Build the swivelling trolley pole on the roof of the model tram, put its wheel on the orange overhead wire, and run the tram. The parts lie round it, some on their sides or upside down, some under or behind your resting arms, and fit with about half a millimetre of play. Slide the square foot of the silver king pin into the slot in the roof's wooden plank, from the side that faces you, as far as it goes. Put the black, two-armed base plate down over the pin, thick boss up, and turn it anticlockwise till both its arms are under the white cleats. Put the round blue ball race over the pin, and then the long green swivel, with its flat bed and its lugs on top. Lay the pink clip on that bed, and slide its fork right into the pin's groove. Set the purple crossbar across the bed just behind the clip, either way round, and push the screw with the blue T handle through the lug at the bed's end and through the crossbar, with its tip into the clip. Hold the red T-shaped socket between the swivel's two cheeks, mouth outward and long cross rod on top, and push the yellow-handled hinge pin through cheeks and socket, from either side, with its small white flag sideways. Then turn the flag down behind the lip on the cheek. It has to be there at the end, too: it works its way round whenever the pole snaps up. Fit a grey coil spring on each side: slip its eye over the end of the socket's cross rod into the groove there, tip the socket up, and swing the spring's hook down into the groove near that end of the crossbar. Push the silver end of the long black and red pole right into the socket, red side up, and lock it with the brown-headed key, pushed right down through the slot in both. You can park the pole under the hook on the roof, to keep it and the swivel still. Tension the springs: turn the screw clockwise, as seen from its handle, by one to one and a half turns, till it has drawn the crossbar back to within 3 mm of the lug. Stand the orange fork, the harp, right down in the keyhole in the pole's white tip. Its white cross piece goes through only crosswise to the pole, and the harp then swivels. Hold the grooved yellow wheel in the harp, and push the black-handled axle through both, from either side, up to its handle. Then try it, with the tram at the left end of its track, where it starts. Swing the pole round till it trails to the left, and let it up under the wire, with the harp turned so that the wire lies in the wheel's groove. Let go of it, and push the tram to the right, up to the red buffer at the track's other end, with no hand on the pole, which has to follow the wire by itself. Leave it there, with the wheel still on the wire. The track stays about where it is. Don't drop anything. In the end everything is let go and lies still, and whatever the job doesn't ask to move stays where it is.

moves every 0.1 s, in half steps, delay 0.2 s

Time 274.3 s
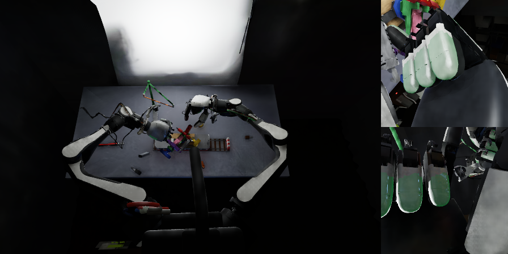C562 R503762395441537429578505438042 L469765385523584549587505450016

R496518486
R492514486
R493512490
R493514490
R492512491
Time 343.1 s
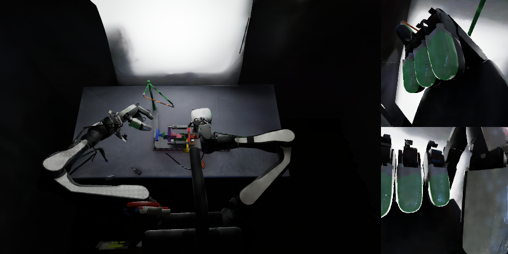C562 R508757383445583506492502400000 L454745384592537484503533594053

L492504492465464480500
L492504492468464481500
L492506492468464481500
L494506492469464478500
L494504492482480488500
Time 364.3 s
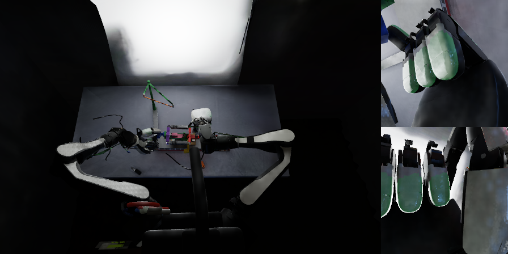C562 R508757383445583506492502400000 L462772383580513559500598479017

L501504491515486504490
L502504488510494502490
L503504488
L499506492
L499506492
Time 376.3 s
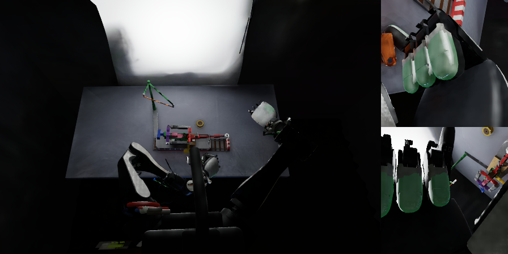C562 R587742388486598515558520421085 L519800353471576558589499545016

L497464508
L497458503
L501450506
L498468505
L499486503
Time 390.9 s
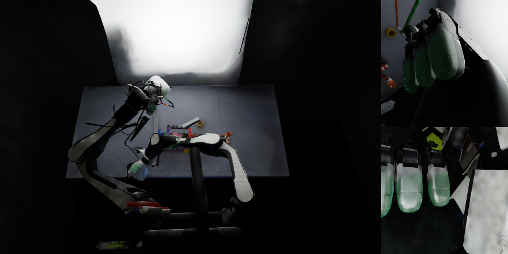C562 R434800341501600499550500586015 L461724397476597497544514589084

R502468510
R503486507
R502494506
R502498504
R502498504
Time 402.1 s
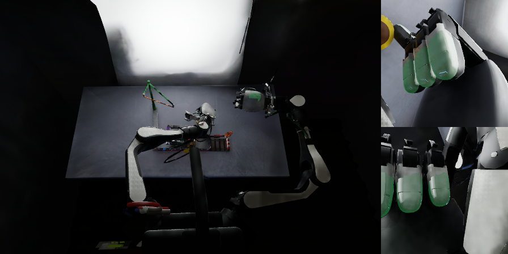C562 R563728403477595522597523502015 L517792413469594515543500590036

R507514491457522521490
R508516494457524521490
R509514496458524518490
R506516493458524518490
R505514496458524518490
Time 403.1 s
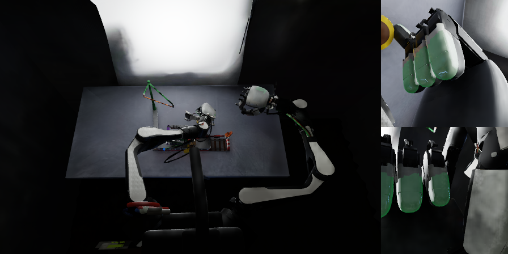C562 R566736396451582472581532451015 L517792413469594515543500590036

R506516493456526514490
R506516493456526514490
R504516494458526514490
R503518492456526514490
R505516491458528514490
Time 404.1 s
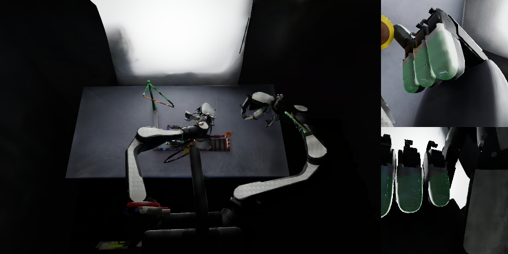C562 R568742392414530459541492409015 L517792413469594515543500590036

R506516489461530515490
R507514491461530515490
R506514489461532515490
R506516489462532514490
R505514487461534515490
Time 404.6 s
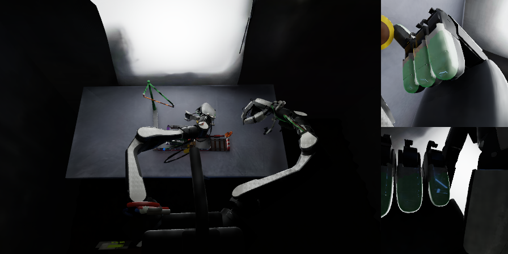C562 R568745390403504477520463409015 L517792413469594515543500590036

R505514487461534517490
R505512487463534516490
R506512489464534518490
R505512487467534519490
R505514487468536518490
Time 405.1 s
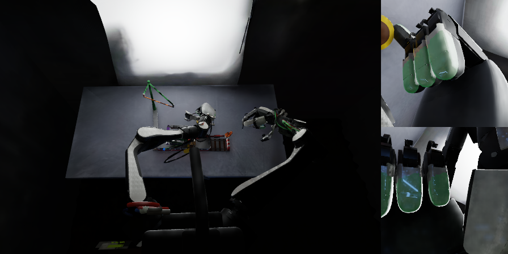C562 R569748388401486508503436423015 L517792413469594515543500590036

R502510490481522511490
R499502494493506503490
hold
R501496502
hold
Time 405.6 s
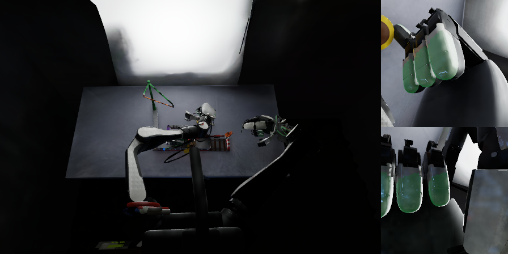C562 R570751386406480529497423436015 L517792413469594515543500590036

hold
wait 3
R500504496489516509490 L506484493499496492490
R501508493477530518490 L512468488496492485490
R501514487471536523490 L522438480494488470490
R500518485471538523490 L528418473493484459490
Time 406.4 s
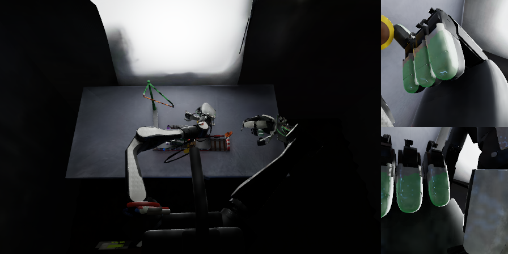C562 R570750387410477537496421439015 L518791412472595513542500591036

R500516485472538525490 L529406470492484456490
R500512485475538528490 L526404469492482456490
R500514485477538527490 L524404470491482454490
R498514486477538527490 L523406468492482456490
R498516486478538531490 L525410467492482456490
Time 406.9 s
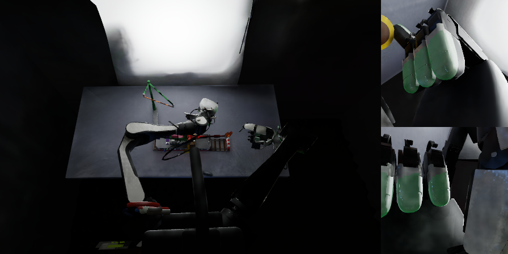C562 R571753385433471569498408460015 L526771405507600504527494596036

R498516486479538533490 L527414467492482456490
R498516486480538535490 L529430466491484454490
R494514485483538536490 L527444467491484454490
R494514485483538536490 L524472466490484456490
R496516485483538536490 L525492463491482458490
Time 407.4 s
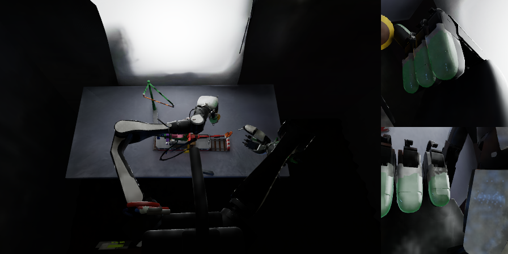C562 R572754384464471589510404473015 L534752398543590500510495599036

R496514486483538538490 L530508459491484458490
R496514486483538538490 L532524454489486459490
R496518485483536538490 L534530453489486459490
R495520483483536536490 L533528455489484459490
R497526477481532528490 L536528452486486458490
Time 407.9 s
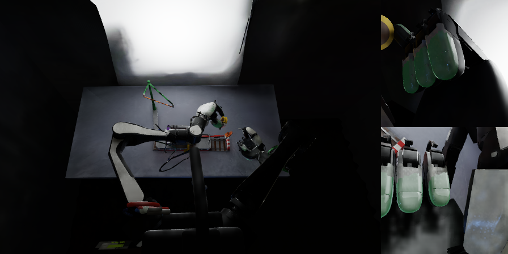C562 R573757382507480598533408479015 L542748390578562504492504600036

R498530475483528520490 L540528450488488457490
R502532475495512504490 L532526458491490465490
R503530477507498491490 L528526464491490473490
R505528481509496490490 L521518473495494483490
R506524484506498493490 L519512479497496488490
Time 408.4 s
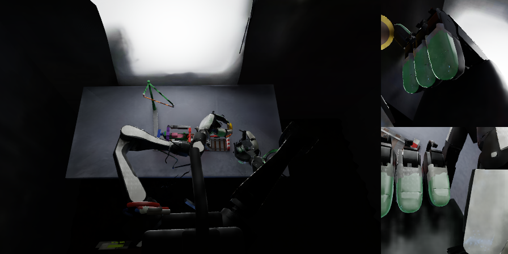C562 R573761378528489596542412478015 L549752382594530512482517597036

R502514490 L511508489498498494490
R499510494 L506506493
R498506496 L503504497
R499504498 L502504499
L502504499
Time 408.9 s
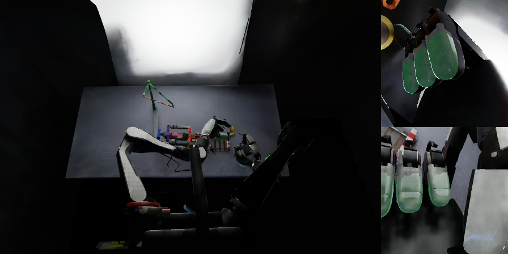C562 R573764376525485596538411476015 L552753379596524514481520596036

L501504497
L501504497
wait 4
L502504504503498501490
L503508507504494500490
L502508506
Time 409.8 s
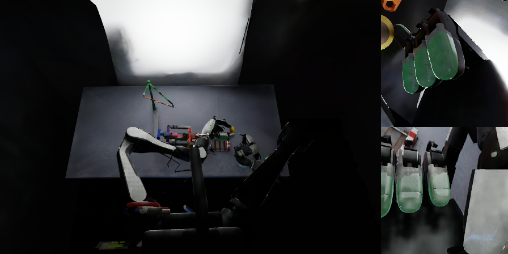C562 R573764375525485596539411476015 L552754379596524514481520596036

L502504499
hold
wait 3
L503506501
L503512501
L502512499
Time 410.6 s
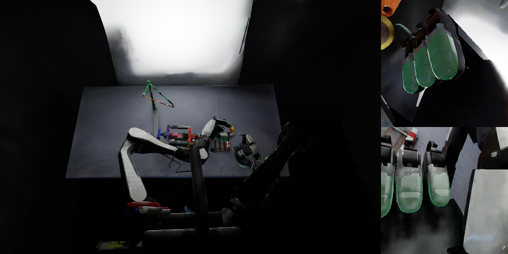C562 R573764375525485596538411476015 L552755380596524517478519596036

L494508501
L489502500
L486502502
L487500501499502507490
L493498503497506512490
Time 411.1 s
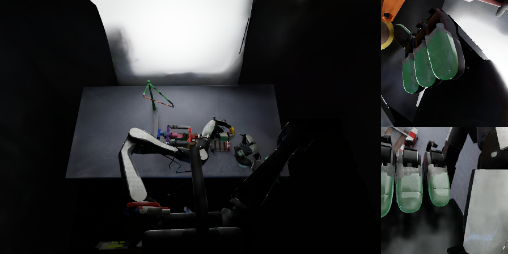C562 R573764375525485596538411476015 L552756380596523517478519596036

L497496503493508514490
L498492505495508513490
L497494508495508513490
L497494508496508515490
L497494508496506515490
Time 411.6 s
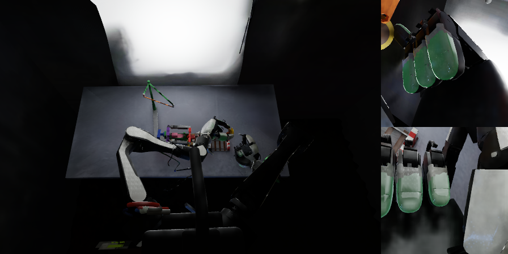C562 R573764375525485596538411476015 L551757379593534510482521596036

L499494507496506515490
L502496506496508515490
L504496505497508512490
L503496503497508512490
L503496503496510515490
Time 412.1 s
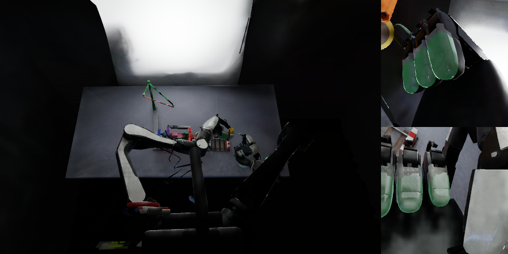C562 R573764375525485596538411476015 L551757379588547502486522596036

L504496505496508515490
L503494507497508514490
L500498511498510510490
L499502513497512503490
L498508510496512502490
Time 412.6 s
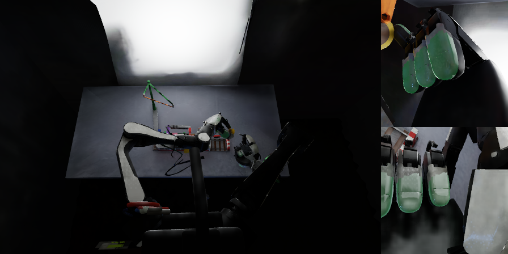C562 R573764375525485596538411476015 L552758379581558493491524597036

L493512509494512502490
L494510507496510500490
L494510507496512500490
L493512505494516501490
L492512506493516499490
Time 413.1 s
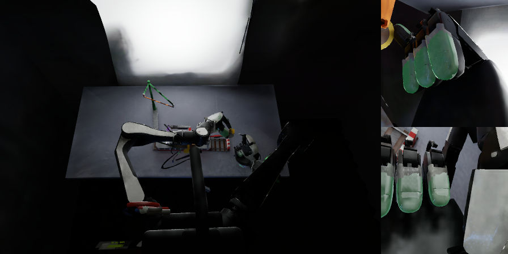C562 R573764375525485596538411476015 L552759380579559482501527596036

L491512508495514498490
L492512506496510500490
L493508505
L497502503
L497500503
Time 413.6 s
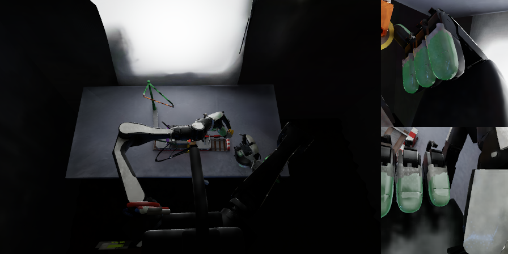C562 R573764375525485596538411476015 L551762381576558471512531594036

L497500503
L497500503
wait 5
L503502497
L506504493
L504504494
L502504495
L501502497
hold
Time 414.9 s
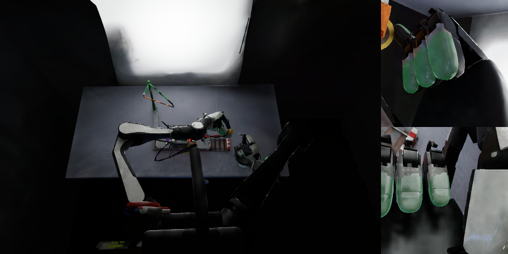C562 R573764375525485596538411476015 L551762381576558471513531594036

hold
R490506502497500499490
R482510503495498498490
R474516505493498499490
R470518506495496498490
R476516504496498500490
R483514501494498501490
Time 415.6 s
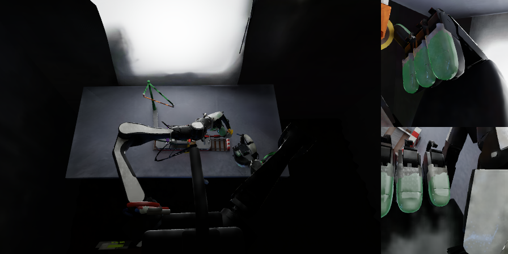C562 R570766377523486596536409478015 L551762381576558471512531594036

R491508499
R496504500
hold
hold
hold
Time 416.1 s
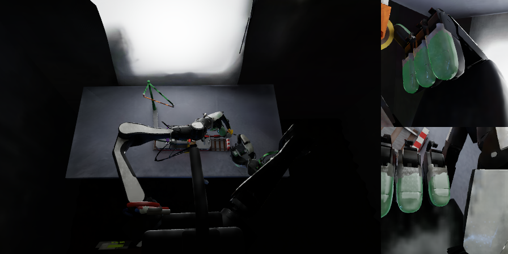C562 R568768377522488597536409481015 L551762381576558471512531594036

R493498499501500502490
R488496498
R490498498
R495500498
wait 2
R496498500
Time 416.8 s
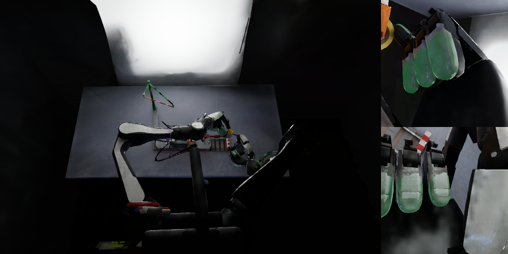C562 R566768377522488597537409480015 L551762381576558471512531594036

R492496501
R488496503
R488496503
R488496503
R487496501
R487496501
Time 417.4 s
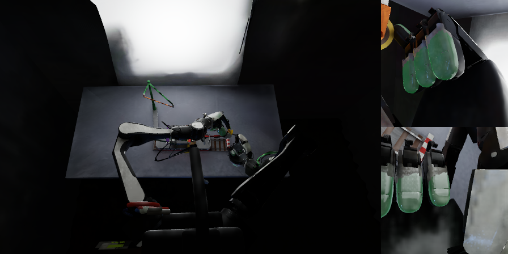C562 R565767378523488597537409480015 L551762381576558471512531594036

R487496501
R485496500
R483496501
R485496500
R485496500
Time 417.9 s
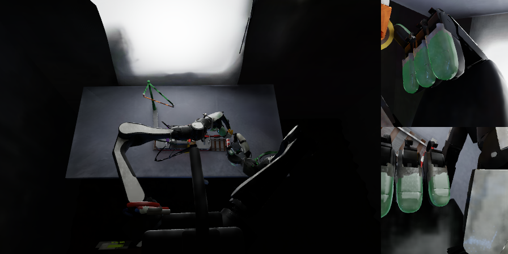C562 R562767378524488597537409480015 L551762381576558471512531594036

R485496500
R483496501
R481496502
R500500500500500500490
R500500500
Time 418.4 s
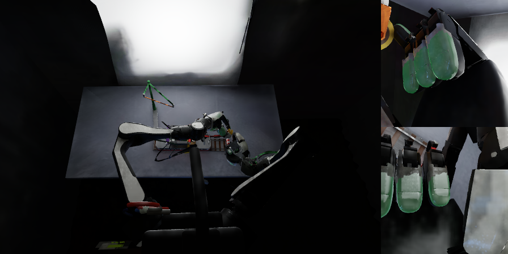C562 R561766379525489596536409480015 L551762381576558471512531594036

hold
R496500500
hold
hold
R496500500
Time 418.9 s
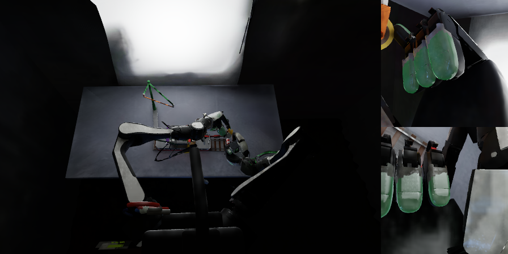C562 R561766379525489596536409480015 L551762381576558471512532594036

R493500499
R494498501490498502490
R494496502480496504490
R493500499493496499490
R500500500500500500490
R500500500500500500490
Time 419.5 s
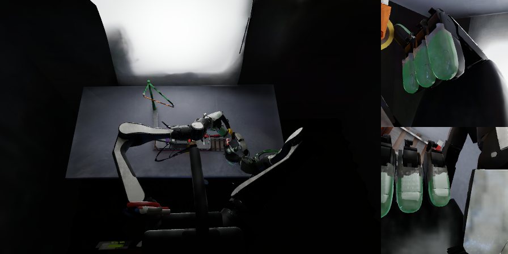C562 R560767379525496597539409486015 L551763381576558472511531594036

hold
hold
hold
hold
R497500499
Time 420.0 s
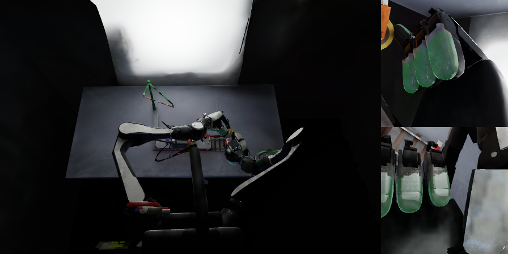C562 R560766379524495597537408486015 L551762381576558471512531594036

R496500500
R494498501490498502490
R494496501480494504490
R494498501496496500490
R494496501517500493490
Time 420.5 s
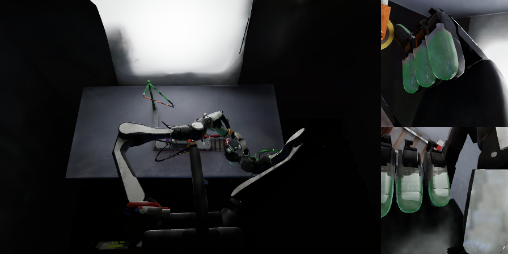C562 R559766379523500597538408491015 L550763382576559472511531594036

R496504500523508497490
R495504498524510501490
R493502499506504504490
R488500498486498508490
R491496499486494504490
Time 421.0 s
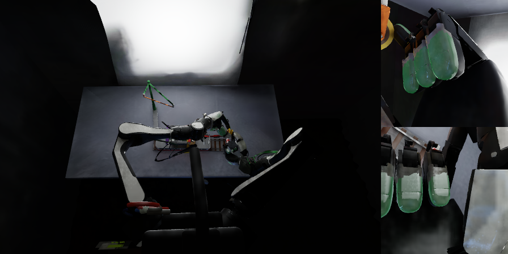C562 R559766379524489596534408481015 L551763381576559471511531594036

R494494501496496500490
R496494502
R494494501
R494494501
R494494501
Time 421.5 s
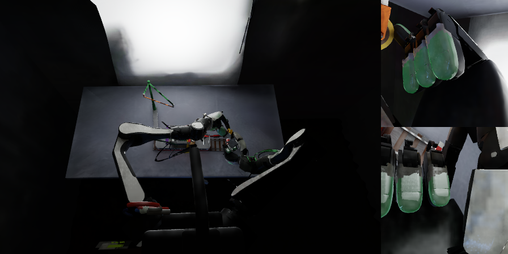C562 R558766380524496597536408487015 L550763382576559472511531594036

R496496500
R496496500
R496496500
R496496500
R496496502
R496496502
R496498500
hold
R503498501
R507500501
R504500500 L502500499500502500526
R505500502 L500502500500500500526
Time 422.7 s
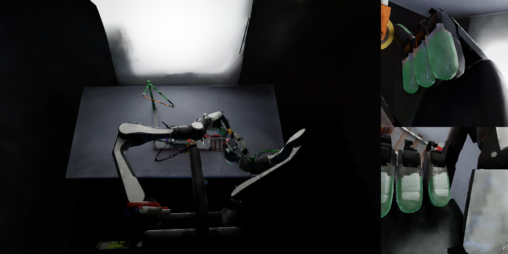C562 R558766379524496597537408487015 L550763381576559471511531594036

R505500502 L500502500500500500522
R505500502 L497502503501500502513
R505502502 L496500506501500502509
R505502502 L496500506500498500507
R505502502 L497502503500498500505
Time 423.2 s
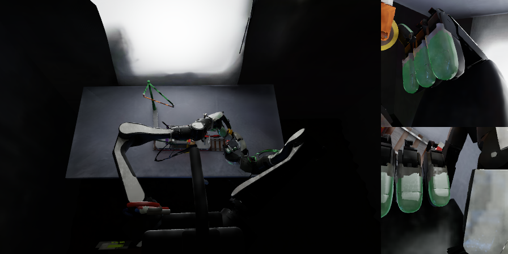C562 R558766379523496597537408487015 L551762381576558470513532594050

R505502502 L497502503501500502505
R504502500 L499500503500500500505
R504500500 L499500503500500500505
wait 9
L482484508
L461466517
L420456510503494501508
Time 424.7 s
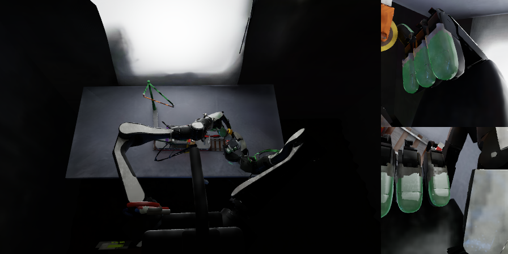C562 R558766379523495597537408487015 L551763380575558470513532594052

L388452502503488503508
L368466476503488507512
L361474464504486509511
L358476454504486509515
L358474452502486510513
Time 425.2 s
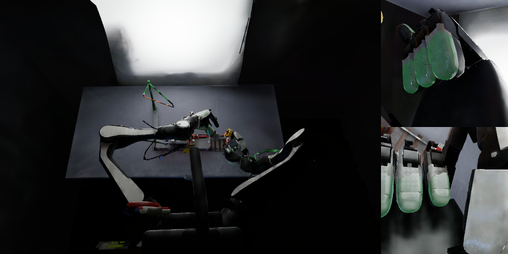C562 R558766379523495597537408487015 L531755378574561473509531595058

L358474454502486510516
L361474455503484507513
L360474453505484507515
L360474451503484507513
L377476461503484507513
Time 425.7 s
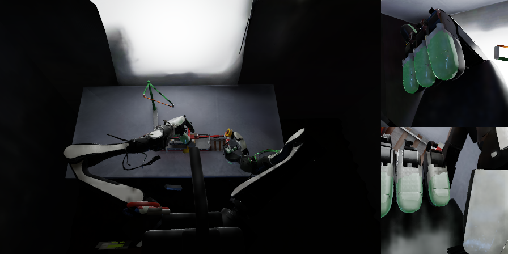C562 R558766379523495597537408487015 L501750366571568480499529596071

L396478471504484505511
L427484481503486501509
L450488489502490499507
L472494497502494499506
L490496498501496497505
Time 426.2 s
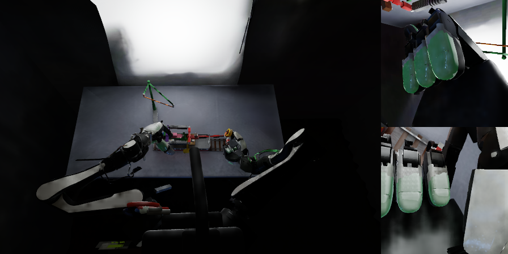C562 R558766379523495597537408487015 L478746358568572487490527596082

L498498496500498500505
hold
hold
hold
hold
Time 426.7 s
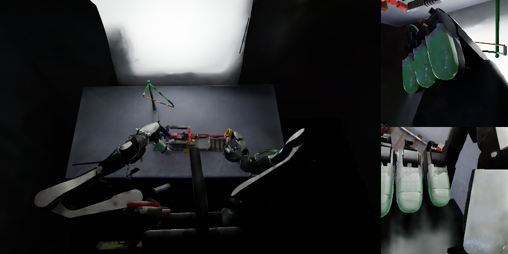C562 R559766379523495597537408487015 L476745357568572488488526596084

hold
R497502497497506499490
R493504494494514501490
R492502492493518503490
R493500494493518503490
R493500494494518502490
R495500493494518502490
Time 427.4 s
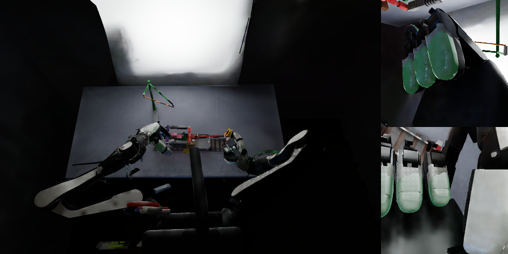C562 R558766379531497595534407486015 L476745357568572488488526596084

R495502493494518502490
R493502494493520503490
R493500494493520503490
R493500494493520505490
R493500494494522502490
